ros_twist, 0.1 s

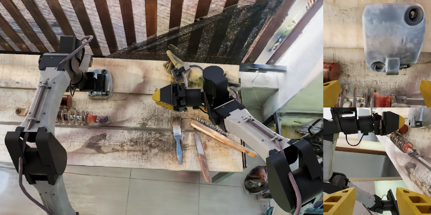R 388 45 203, 3 99 -14, 17 -15 -97, 47. L 481 301 110, 23 0 -97, 0 -100 0, 94. Camera 69 18 904, 38 2 -92, 0 -100 -2

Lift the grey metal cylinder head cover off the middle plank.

right_twist: {linear: {x: -0.005, y: -0.022, z: 0.020}, angular: {x: 0.06, y: 0.17, z: -0.01}}
right_gripper: {position: 0.046}
left_twist: {linear: {x: 0.013, y: -0.006, z: -0.027}, angular: {x: 0.03, y: 0.00, z: 0.03}}
left_gripper: {position: 0.094}
